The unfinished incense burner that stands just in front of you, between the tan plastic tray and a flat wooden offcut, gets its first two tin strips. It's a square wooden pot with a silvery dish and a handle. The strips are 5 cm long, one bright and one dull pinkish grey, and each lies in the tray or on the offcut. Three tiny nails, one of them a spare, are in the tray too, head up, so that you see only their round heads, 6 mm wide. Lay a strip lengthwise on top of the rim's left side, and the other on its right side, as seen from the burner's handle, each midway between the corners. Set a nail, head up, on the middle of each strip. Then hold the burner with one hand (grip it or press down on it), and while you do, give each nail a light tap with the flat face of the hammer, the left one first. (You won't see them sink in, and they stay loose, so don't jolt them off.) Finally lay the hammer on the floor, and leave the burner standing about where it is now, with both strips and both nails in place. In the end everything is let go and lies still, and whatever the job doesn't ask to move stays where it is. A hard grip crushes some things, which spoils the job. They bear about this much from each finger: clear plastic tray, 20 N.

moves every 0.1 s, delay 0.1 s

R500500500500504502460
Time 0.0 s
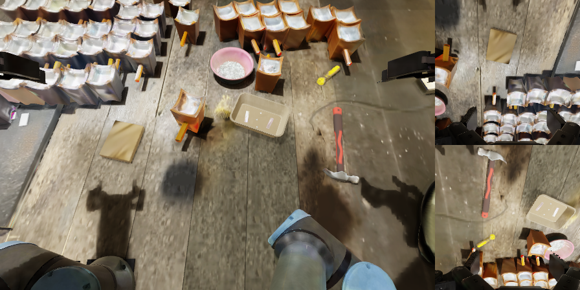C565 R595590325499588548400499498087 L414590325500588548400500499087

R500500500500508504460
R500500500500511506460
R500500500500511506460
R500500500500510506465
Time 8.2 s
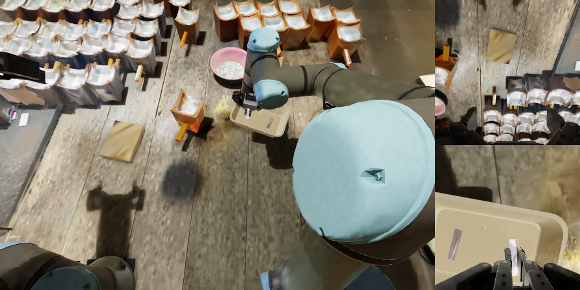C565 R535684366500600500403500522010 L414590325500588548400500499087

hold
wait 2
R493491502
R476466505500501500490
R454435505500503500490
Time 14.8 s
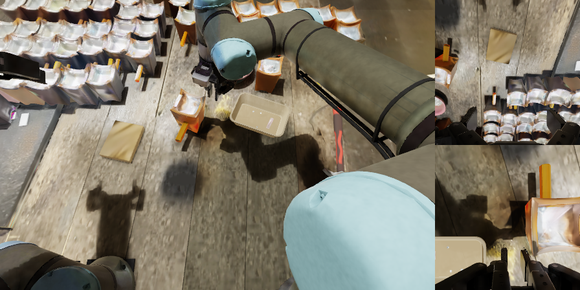C565 R504653362500600500408500539019 L414590325500588548400500499087

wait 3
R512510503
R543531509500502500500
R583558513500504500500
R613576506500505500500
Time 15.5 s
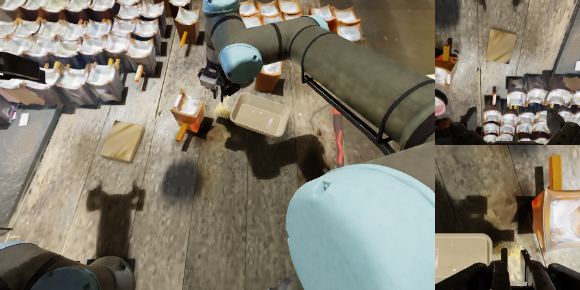C565 R517663364500600500409500541019 L414590325500588548400500499087

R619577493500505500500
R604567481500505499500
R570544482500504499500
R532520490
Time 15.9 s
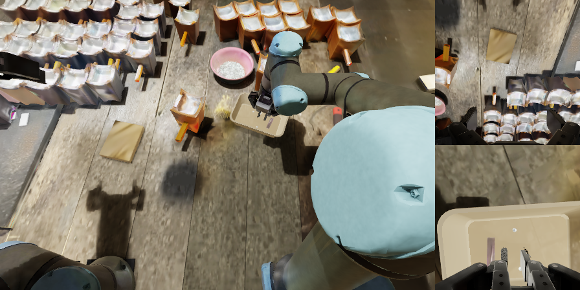C565 R554687360500600500411500546019 L414590325500588548400500499087

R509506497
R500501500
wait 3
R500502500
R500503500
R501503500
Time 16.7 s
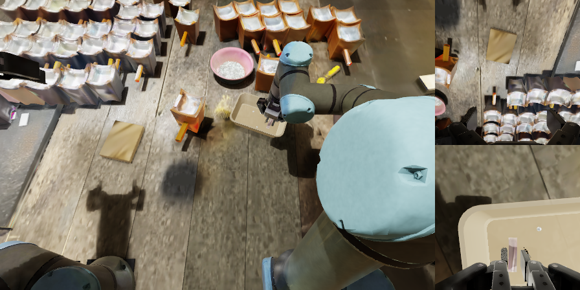C565 R556688359500600500412500547019 L414590325500588548400500499087

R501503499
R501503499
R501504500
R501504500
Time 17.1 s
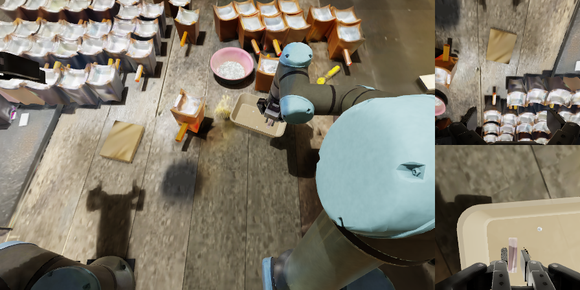C565 R556689359500600500412500547019 L414590325500588548400500499087

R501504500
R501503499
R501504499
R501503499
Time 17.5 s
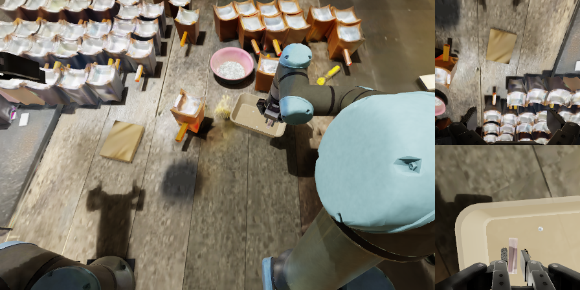C565 R556690359500600500412500547019 L414590325500588548400500499087

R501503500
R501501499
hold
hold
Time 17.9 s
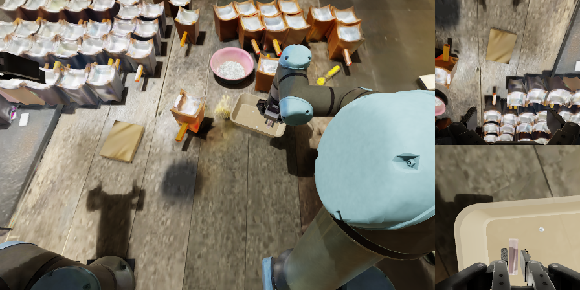C565 R556691359500600500412500547019 L414590325500588548400500499087

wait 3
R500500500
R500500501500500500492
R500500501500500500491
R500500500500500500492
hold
